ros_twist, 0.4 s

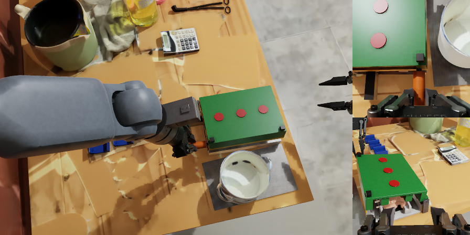R 493 -288 133, 14 84 -53, 99 -17 0, 52. L 383 11 66, 6 -33 -94, -98 -19 0, 17. Camera 158 -8 868, 35 8 -93, 3 -100 -7

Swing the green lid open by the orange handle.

right_twist: {linear: {x: 0.000, y: 0.000, z: 0.000}, angular: {x: 0.00, y: 0.00, z: 0.00}}
right_gripper: {position: 0.052}
left_twist: {linear: {x: 0.029, y: 0.005, z: 0.075}, angular: {x: 0.00, y: 0.00, z: 0.00}}
left_gripper: {position: 0.000}
